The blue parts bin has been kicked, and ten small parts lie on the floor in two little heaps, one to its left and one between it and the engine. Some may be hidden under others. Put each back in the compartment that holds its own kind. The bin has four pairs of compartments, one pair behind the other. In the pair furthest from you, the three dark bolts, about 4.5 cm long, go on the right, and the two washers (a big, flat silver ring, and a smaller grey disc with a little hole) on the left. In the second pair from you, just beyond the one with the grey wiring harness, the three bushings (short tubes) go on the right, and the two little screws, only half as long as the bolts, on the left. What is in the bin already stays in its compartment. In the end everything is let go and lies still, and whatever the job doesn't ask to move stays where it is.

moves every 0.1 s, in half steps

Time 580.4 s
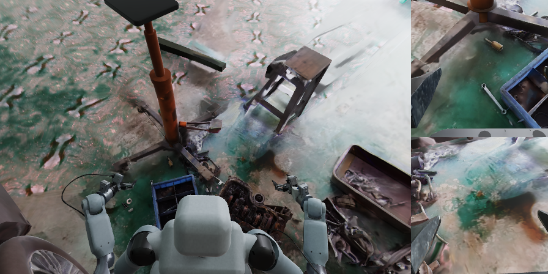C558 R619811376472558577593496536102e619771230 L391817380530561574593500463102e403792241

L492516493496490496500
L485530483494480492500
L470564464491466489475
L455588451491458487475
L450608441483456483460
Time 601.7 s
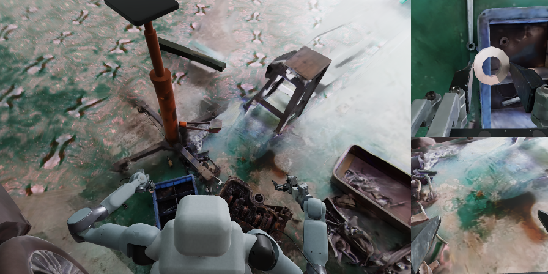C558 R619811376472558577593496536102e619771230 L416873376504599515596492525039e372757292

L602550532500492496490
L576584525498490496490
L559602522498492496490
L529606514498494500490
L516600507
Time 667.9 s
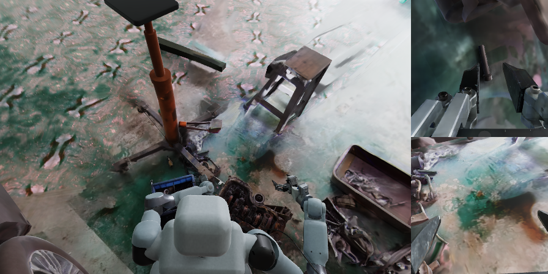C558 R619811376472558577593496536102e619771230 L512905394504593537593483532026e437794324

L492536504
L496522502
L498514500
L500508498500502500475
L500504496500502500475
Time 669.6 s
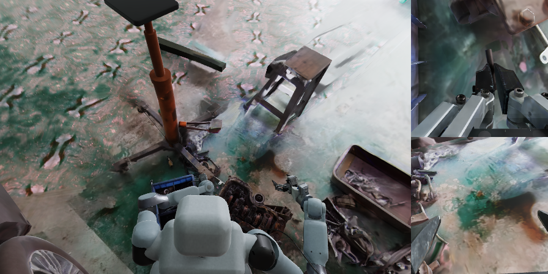C558 R619811376472558577593496536102e619771230 L511889389503593537593484532006e429793323

hold
L498498504
L498498504
L498498504
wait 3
L480480501494504502495
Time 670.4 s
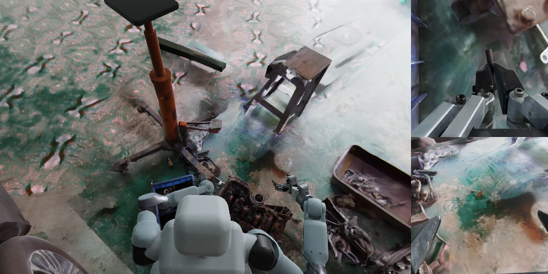C558 R619811376472558577593496536102e619771230 L510889388503593535594485532006e427792323

L462462500488510505495
L432436510486512505495
L418424507482512505495
L400424508482512505495
L400430508482516503495
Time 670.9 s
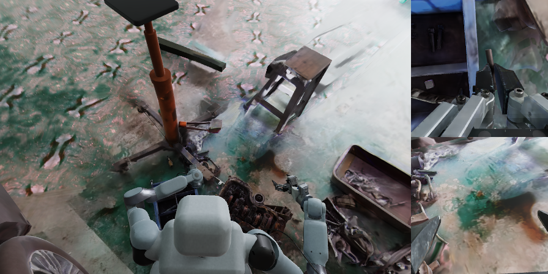C558 R619811376472558577593496536102e619771230 L490874388502598519597494522006e413783326

L394458506482516505495
L398478508482514505495
L412514503484510505495
L420540507486508505495
L438580500486508503495e501488510
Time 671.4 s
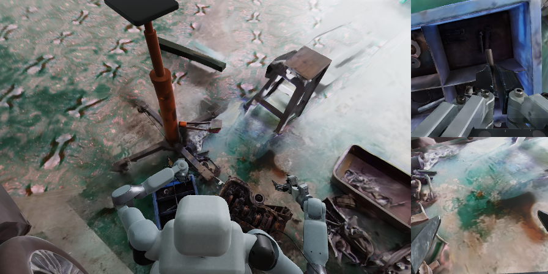C558 R619811376472558577593496536102e619771230 L470875389501600505599498510006e403775326

L446608499488506503495e517498515
L458612497490504507495
L476602495492502504495
L490578495
L488560495
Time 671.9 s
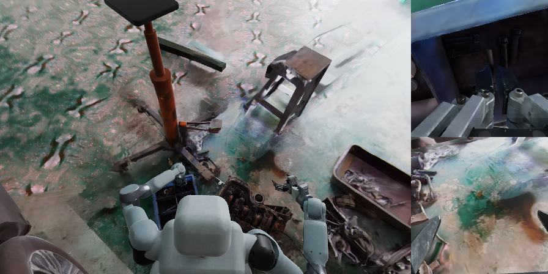C558 R619811376472558577593496536102e619771230 L463898389499600500600501507006e409778328

L494534496498500502514e513488521
L498518494498500500511e507478524
L492504504500500502509
L496504502
hold
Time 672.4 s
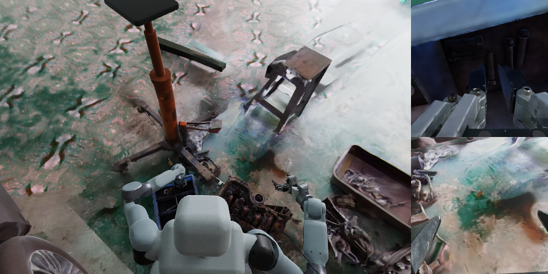C558 R619811376472558577593496536102e619771230 L463901388499600498600501507016e411776331

hold
hold
L500478500
L500452500
L502408504
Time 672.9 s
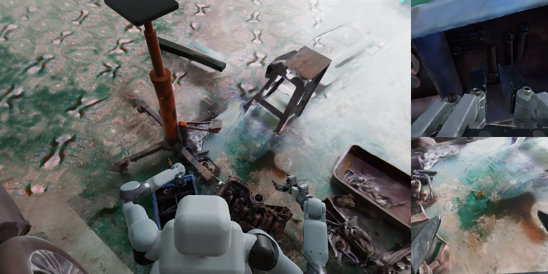C558 R619811376472558577593496536102e619771230 L462895387498600497600502508016e408773331

L506380504
L510362507504502498531e450432509
L512356507504502498531e455428511
L506372506502504500540
L508390504502504498540
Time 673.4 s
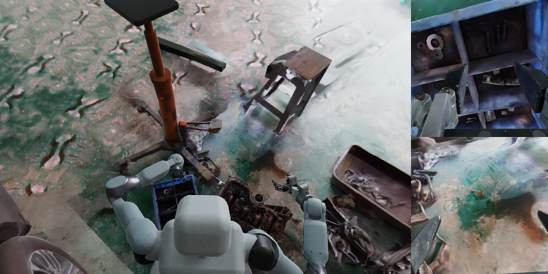C558 R619811376472558577593496536102e619771230 L462866388498600498600502508050e398760332

L506422502502502498540
L502444502502500500537
L502474500500500500523e494470508
L502490502502500500511e496476508
L496500500
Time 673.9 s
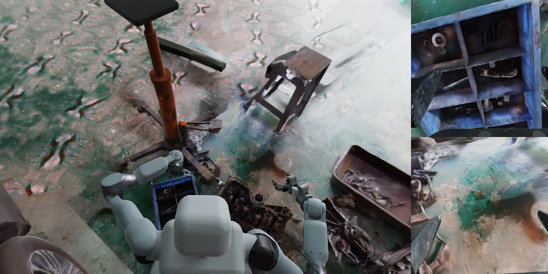C558 R619811376472558577593496536102e619771230 L463854389499600499600501508101e395753334

hold
hold
hold
hold
hold
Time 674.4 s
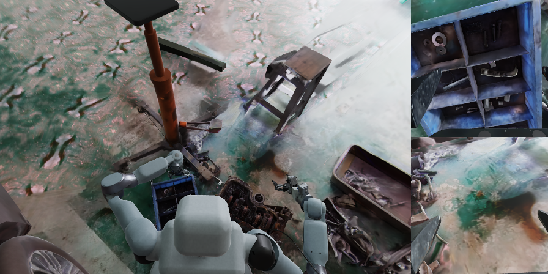C558 R619811376472558577593496536102e619771230 L463854388499600499600501508101e395752333

hold
hold
hold
hold
hold
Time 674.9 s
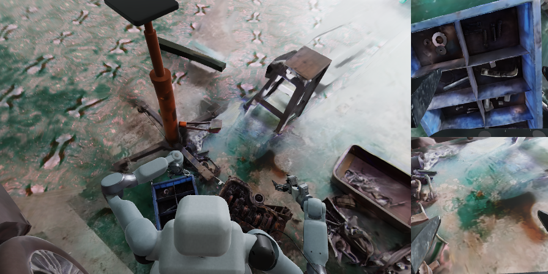C558 R619811376472558577593496536102e619771230 L463854388499600499600502508101e395752333

hold
hold
hold
hold
hold
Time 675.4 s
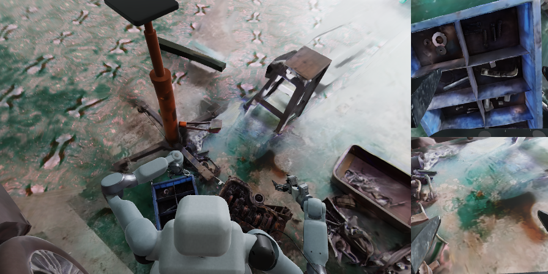C558 R619811376472558577593496536102e619771230 L463854388499600499600502508101e395752333

done
